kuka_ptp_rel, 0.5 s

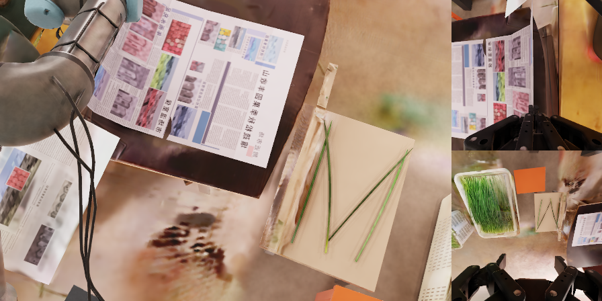R joints 46 -126 111 -95 -69 -42, 380 -329 598, 47 4 -88, -2 100 3, 88. L joints 112 -41 78 -125 -102 13, 640 619 134, 4 -20 -98, -16 96 -21, 2. Camera 163 53 1363, 25 13 -96, 46 -89 0

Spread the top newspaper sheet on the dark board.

L: PTP_REL {A1 -0.04, A2 0.02, A3 -0.06, A4 0.03, A5 0.00, A6 -0.04}
L: GRIP(0.3)
